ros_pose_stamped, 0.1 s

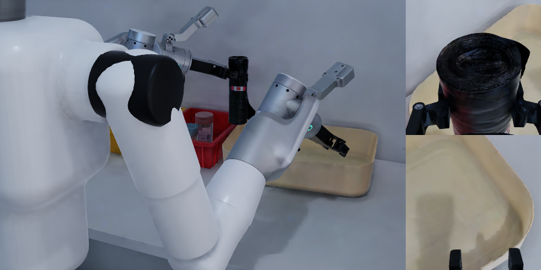R 576 -327 131, 78 -21 -59, -33 -94 -10, 36. L 649 -62 242, 75 -58 -31, -61 -79 1, 40. Camera -533 -595 588, 82 44 -36, 47 -88 0
right_pose: {position: {x: 0.5758, y: -0.3270, z: 0.1306}, orientation: {x: 0.875, y: -0.173, z: 0.451, w: 0.033}}
right_gripper: {position: 0.0362}
left_pose: {position: {x: 0.6493, y: -0.0619, z: 0.2425}, orientation: {x: 0.766, y: -0.259, z: 0.555, w: 0.193}}
left_gripper: {position: 0.0398}

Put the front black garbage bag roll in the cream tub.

right_pose: {position: {x: 0.5791, y: -0.3467, z: 0.1315}, orientation: {x: 0.882, y: -0.199, z: 0.424, w: 0.051}}
right_gripper: {position: 0.0360}
left_pose: {position: {x: 0.6517, y: -0.0920, z: 0.2372}, orientation: {x: 0.758, y: -0.285, z: 0.550, w: 0.206}}
left_gripper: {position: 0.0000}
